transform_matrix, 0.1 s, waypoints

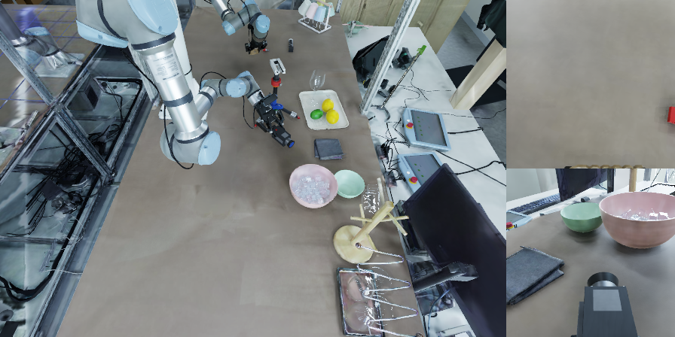R 516 -273 79, 59 -58 -56, -72 -69 -5, 51. L 353 462 56, -19 51 -84, 94 33 -1, 60. Camera 439 -1150 1009, -3 58 -82, 100 6 0
right matrix: 0.361 -0.723 0.589 0.516 -0.436 -0.689 -0.579 -0.273 0.825 -0.047 -0.564 0.079; gripper: 0.051
left matrix: -0.271 0.944 -0.191 0.353 0.794 0.331 0.509 0.462 0.544 -0.014 -0.839 0.056; gripper: 0.060

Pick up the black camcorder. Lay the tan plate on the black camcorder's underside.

right matrix: 0.244 -0.733 0.635 0.515 -0.706 -0.583 -0.402 -0.263 0.665 -0.351 -0.660 0.169; gripper: 0.011
left matrix: -0.120 0.984 -0.129 0.366 0.846 0.170 0.506 0.422 0.520 -0.048 -0.853 0.136; gripper: 0.020
